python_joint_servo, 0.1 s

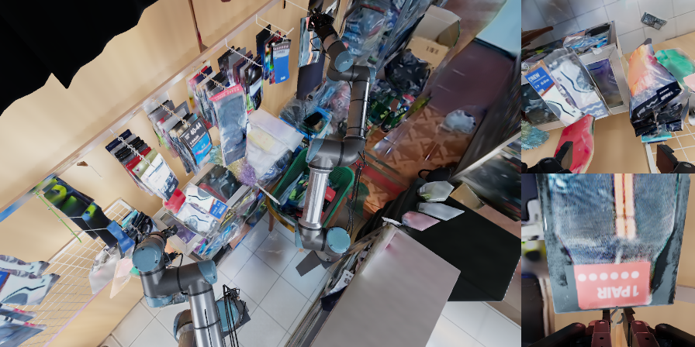R joints 50 -38 20 -171 -58 5, 872 -688 699, 98 -14 14, 14 99 -1, 18. L joints 73 -126 112 -104 -83 -15, 376 364 426, 48 -2 -88, 1 100 -1, 88. Camera -45 150 1501, 37 -22 -90, -52 -86 0
right.servo_j([0.867, -0.672, 0.350, -2.983, -1.016, 0.085])
right.gripper.move(0.018)
left.servo_j([1.274, -2.200, 1.957, -1.814, -1.444, -0.262])
left.gripper.move(0.088)

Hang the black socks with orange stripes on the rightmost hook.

right.servo_j([0.868, -0.665, 0.340, -2.979, -1.016, 0.085])
right.gripper.move(0.000)
